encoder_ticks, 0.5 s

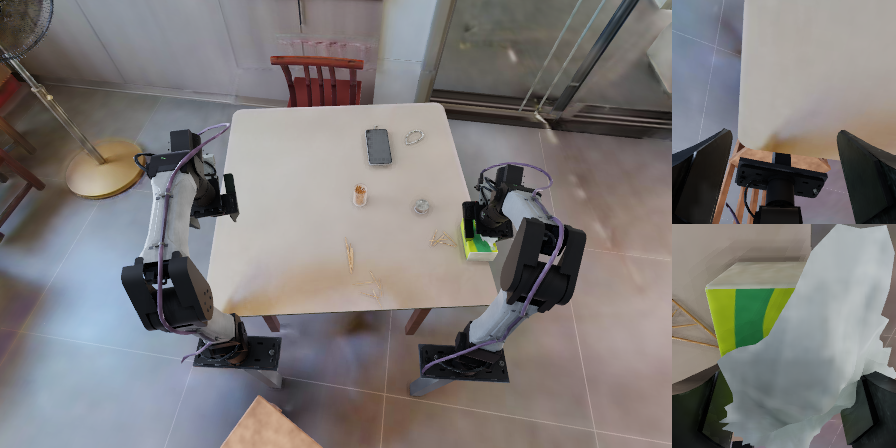R joints -13 101 66 -38 -2 -15, 333 -362 37, 28 -3 -96, 2 -100 4, 69. L joints 13 85 81 -69 -1 -2, 277 345 176, 28 8 -96, 26 -97 0, 86. Camera -163 19 920, 51 3 -86, 5 -100 -1
1898,3199,2802,1610,2025,1883,69,2199,3019,2972,1263,2041,2028,86

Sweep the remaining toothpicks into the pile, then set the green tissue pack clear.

2074,3171,2760,1626,2046,1995,28,2199,3019,2972,1263,2041,2028,87
